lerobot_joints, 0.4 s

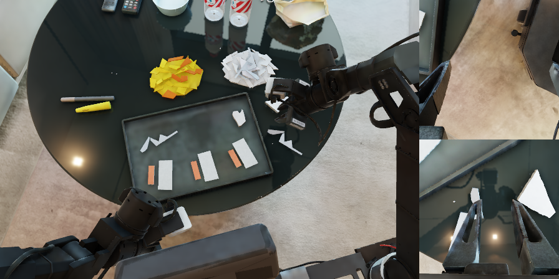R joints 2 125 -66 5 20 -56, 400 -255 68, 22 38 -90, 87 -49 1, 29. L joints -49 102 -29 -8 -2 29, 174 91 102, 7 -34 -94, -98 -20 0, 99. Camera 103 6 819, 34 -9 -94, -25 -97 0
{"right_j1.pos": 2.4, "right_j2.pos": 124.8, "right_j3.pos": -65.9, "right_j4.pos": 4.6, "right_j5.pos": 20.4, "right_j6.pos": -56.3, "right_grip.pos": 29, "left_j1.pos": -48.6, "left_j2.pos": 102.5, "left_j3.pos": -29.3, "left_j4.pos": -8.1, "left_j5.pos": -2.3, "left_j6.pos": 28.6, "left_grip.pos": 99}

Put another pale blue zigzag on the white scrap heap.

{"right_j1.pos": 1.1, "right_j2.pos": 124.1, "right_j3.pos": -60.9, "right_j4.pos": 2.4, "right_j5.pos": 23.0, "right_j6.pos": -62.1, "right_grip.pos": 30, "left_j1.pos": -48.6, "left_j2.pos": 102.5, "left_j3.pos": -29.3, "left_j4.pos": -8.1, "left_j5.pos": -2.3, "left_j6.pos": 28.6, "left_grip.pos": 100}
